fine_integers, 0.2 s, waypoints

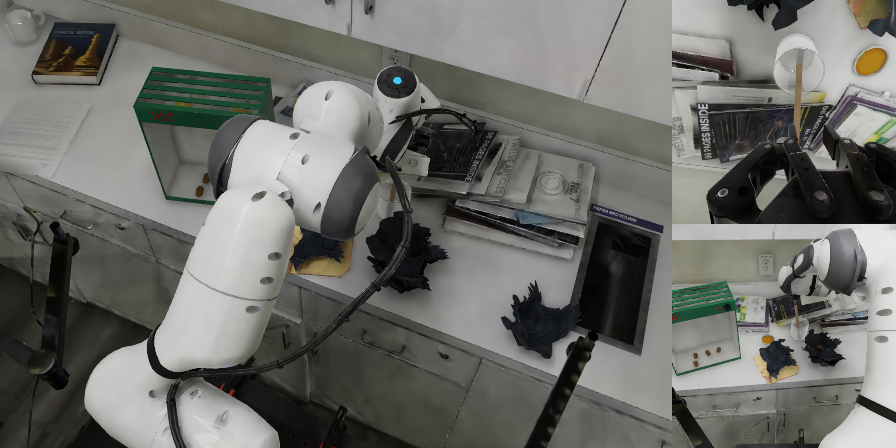R 777 52 201, 38 9 -92, -29 96 -2, 35. Camera -135 -285 1227, 52 28 -80, 47 -88 0
77719,5211,20093,-4027,27127,524,3477

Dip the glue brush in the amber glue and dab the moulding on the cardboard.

80707,5385,16051,-3194,27104,755,3545
